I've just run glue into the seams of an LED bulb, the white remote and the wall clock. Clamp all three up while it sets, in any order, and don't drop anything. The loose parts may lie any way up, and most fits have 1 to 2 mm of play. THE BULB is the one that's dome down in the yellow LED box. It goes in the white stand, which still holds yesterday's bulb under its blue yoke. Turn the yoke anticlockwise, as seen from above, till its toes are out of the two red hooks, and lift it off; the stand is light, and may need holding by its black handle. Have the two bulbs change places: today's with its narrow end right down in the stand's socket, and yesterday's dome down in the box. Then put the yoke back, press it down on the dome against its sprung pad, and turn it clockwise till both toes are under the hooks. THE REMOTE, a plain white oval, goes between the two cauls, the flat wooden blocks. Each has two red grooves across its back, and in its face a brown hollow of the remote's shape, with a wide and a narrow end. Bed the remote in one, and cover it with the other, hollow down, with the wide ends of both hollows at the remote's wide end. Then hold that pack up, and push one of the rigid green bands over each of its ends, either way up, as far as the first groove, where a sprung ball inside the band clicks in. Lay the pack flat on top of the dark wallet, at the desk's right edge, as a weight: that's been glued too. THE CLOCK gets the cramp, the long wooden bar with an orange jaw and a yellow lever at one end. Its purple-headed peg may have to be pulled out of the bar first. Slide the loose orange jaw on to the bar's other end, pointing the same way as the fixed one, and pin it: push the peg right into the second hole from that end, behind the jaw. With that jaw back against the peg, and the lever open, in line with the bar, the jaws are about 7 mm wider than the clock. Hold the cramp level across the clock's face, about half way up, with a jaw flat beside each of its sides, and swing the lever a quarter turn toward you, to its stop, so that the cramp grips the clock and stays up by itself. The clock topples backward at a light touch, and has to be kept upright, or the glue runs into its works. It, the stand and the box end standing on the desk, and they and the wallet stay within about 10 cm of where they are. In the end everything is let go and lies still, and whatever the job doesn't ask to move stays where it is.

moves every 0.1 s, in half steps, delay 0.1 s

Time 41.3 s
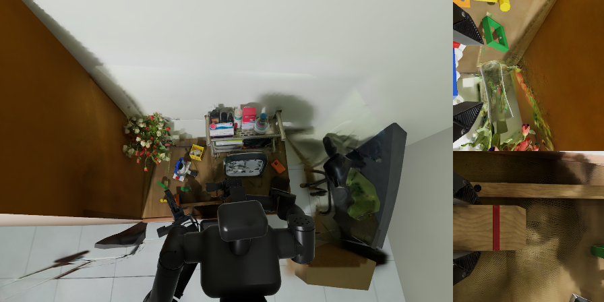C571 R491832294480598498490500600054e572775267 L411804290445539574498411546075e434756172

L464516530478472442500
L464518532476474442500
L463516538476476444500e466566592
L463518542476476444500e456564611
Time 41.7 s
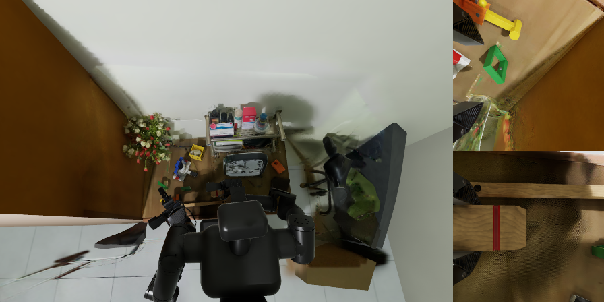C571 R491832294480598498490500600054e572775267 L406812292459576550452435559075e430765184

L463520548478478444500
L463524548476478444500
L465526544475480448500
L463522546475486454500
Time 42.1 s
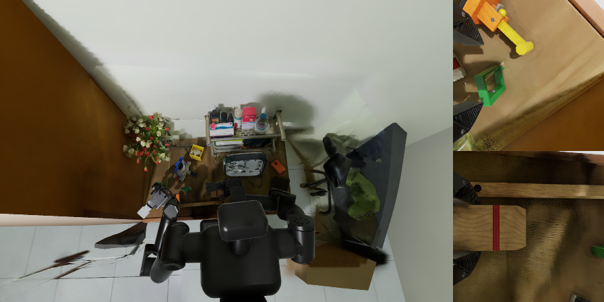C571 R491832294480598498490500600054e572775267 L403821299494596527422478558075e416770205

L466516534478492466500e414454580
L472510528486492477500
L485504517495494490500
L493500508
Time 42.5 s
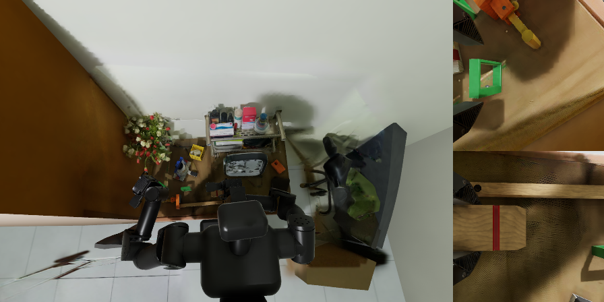C571 R491832294480598498490500600054e572775267 L399824304511598516417500556075e401764218

hold
hold
hold
L500524504500502500500
L499548508500504498500
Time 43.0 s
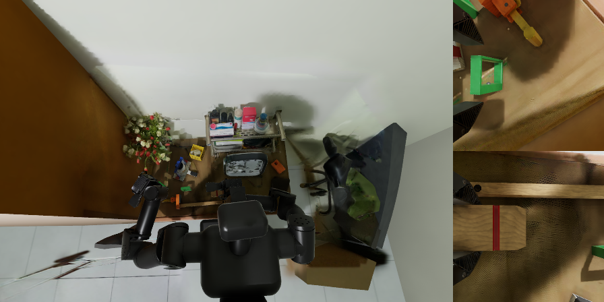C571 R491832294480598498490500600054e572775267 L398825304510598517418499557075e402764219

L504556504
L506552502e500500502
L506528502e490492503
L496506498
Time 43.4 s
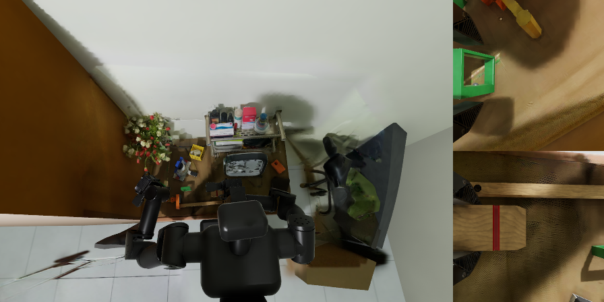C571 R491832294480598498490500600054e572775267 L399835305512598517418501557075e404766219

L496500500500500502460
L500500498500500500460
L500500498500500500460
L500500500500500500460
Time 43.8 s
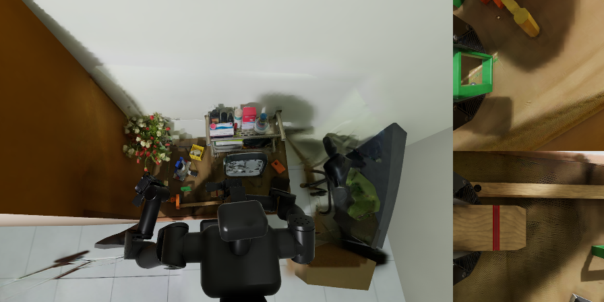C571 R491832294480598498490500600054e572775267 L399835305512598517418500557054e403765219

L500500500500500500460
L500500500500500500460
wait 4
R508492499495508512490 L500476500
R516482499490516523490 L500450500
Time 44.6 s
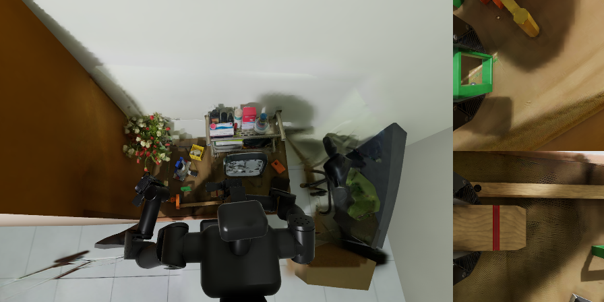C571 R491831294477597497492501600054e574776263 L399834305512598516418501557054e402764219

R528468498485528537490 L502442504509514521490
R534454494481534547490 L506448504517526539490e461458481
R538436495481534545490 L530464496521534546490e468460468
R538424499483534541490 L535470492523540552490
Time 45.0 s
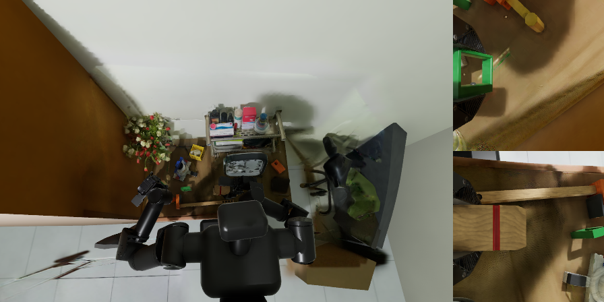C571 R497821293449586494510513599054e584779247 L399822307491596528430474566054e397759216

R526434500490524529490 L555478488523544548490
R520454499493516518490 L563480486525546544490
R508476497495508510490 L575480487527548540490e514496441
R502492500 L585484482526548536490e522498435
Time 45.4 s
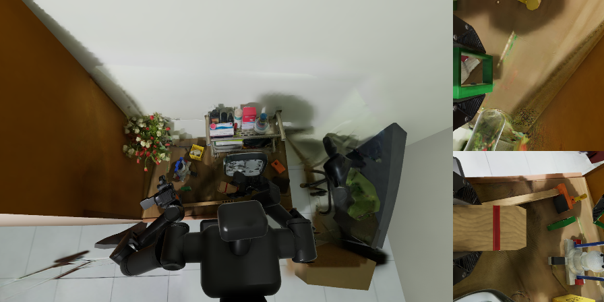C571 R500811294436576497519521596054e587780236 L410813309472579555469438572054e395754208

L598490477526548530490
L606488479526552530490
L615484482526554526490
L623484482526554524490
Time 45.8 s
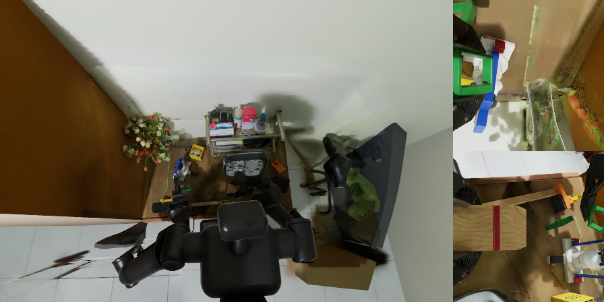C571 R500811293435576497520521596054e587780236 L431808308482557581511420559054e397752199

L629482483527552520490e508494476
L631484483523552516490e509498483
L631482485519548511490
L631480489520546507490
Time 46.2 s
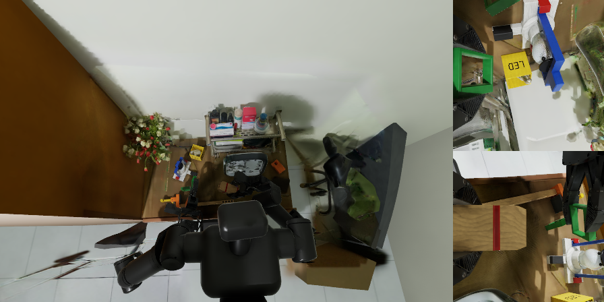C571 R500811293435576497520521596054e587780235 L459802305510539591539414533054e398752197

L621480494516540505490
L612480498514536505490
L584484500510526501490
L558488500508518501490
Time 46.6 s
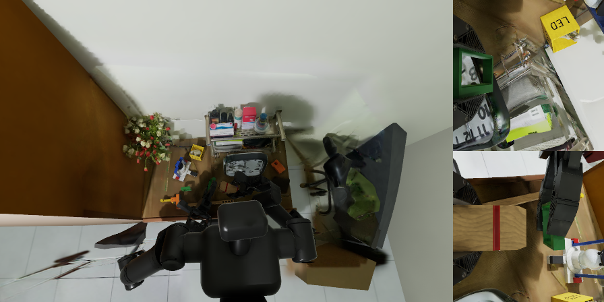C571 R500811293435576497520521596054e587780235 L482799304533531589547413513054e399754198

L528492502504508500490
L508498501
hold
hold
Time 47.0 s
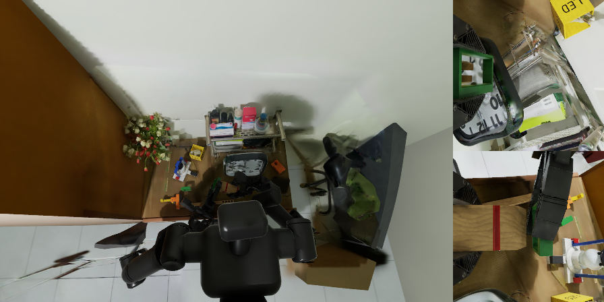C571 R500811293435576497520521596054e587780235 L485798304536529589548413510054e401756199

L512502497502502500490
L524504496
L528508494
L524508494
L522512494
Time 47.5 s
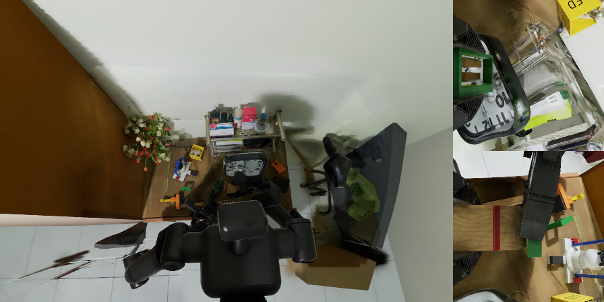C571 R500811293435576497520521596054e587780235 L490799302536529589548413508054e404759198

L524514494
L527516492
L531518490
L533520486
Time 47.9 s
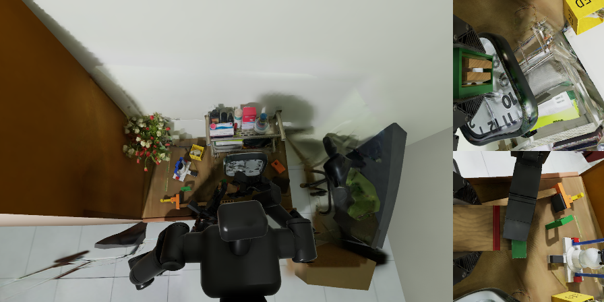C571 R500811294435576497520521596054e587780235 L494801301536528589548413508054e408762196

L533520486
L519514491
L508508495
L508508495
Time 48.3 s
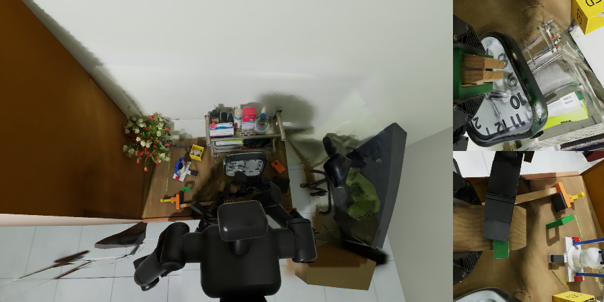C571 R501811294436576497520521596054e587780235 L497803301536528589548413508054e412764195

L508508495
L507508492
L507508492
L507506492
L506506494
L506506494
L507506492
L507506492
L506506494
L506506494
L511508493
L515510491
L513510491
L504504496
L500504498
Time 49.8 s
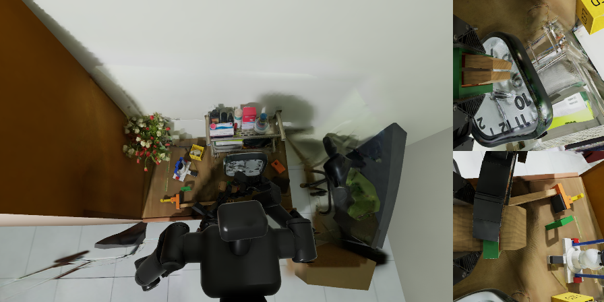C571 R500811293435576497520521596054e587780235 L499804300536528589548413508054e413764195

L500502500
L496500500
L494498502
L490496503
L488496505
R504502502 L488496505
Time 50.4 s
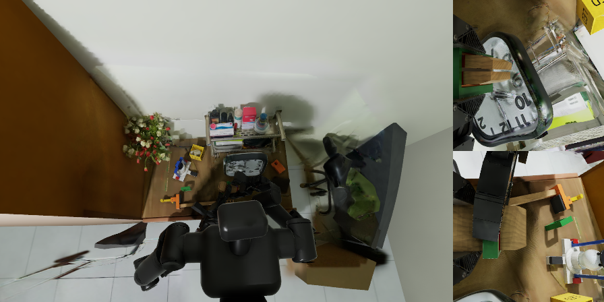C571 R500811293435576496519521596054e587780235 L499804299537529588548413508054e412764195

R504502502 L490498505
R504502502 L492498505
R504502502 L492498505
R502502502 L492498503
L494498504
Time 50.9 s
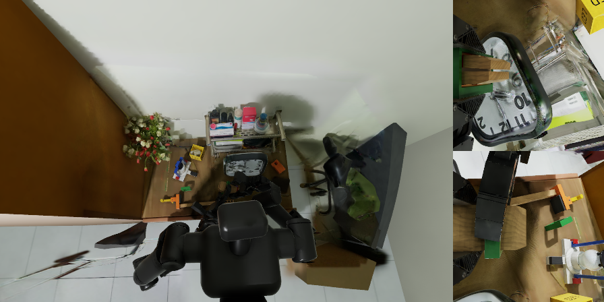C571 R500811293435576496519521596054e587780235 L498804300537529588548413508054e411763195

L496500504
hold
hold
L498500502500500500515
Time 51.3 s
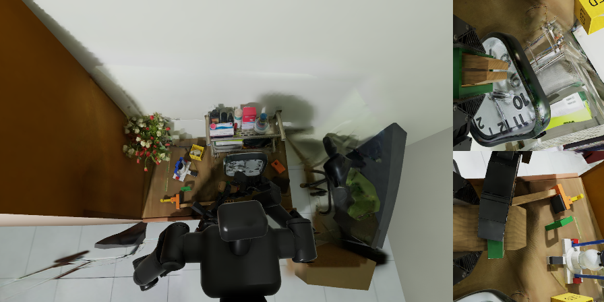C571 R500811293435576496519521596054e587780235 L498803300537529588548413508054e411763195

L498500500500500500515
L498500500500500500513
L504498498500502500506
L504498498
